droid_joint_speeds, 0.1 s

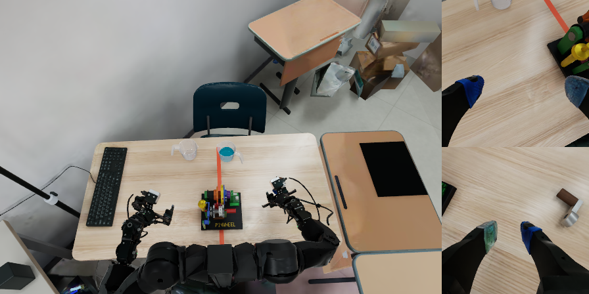R joints 21 53 -55 70 57 9 -10, 334 -232 78, 61 29 -74, 41 -91 -2, 26. L joints 32 -49 -19 113 -48 -20 37, 265 233 199, 67 -32 -67, -43 -90 -1, 91. Camera -87 -10 1242, 50 0 -87, -3 -100 -2

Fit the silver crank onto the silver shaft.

[0.02, -0.16, 0.19, -0.19, 0.29, -0.62, -0.19, 0.71, 0.00, 0.00, 0.00, 0.00, 0.00, 0.00, 0.00, 0.00]
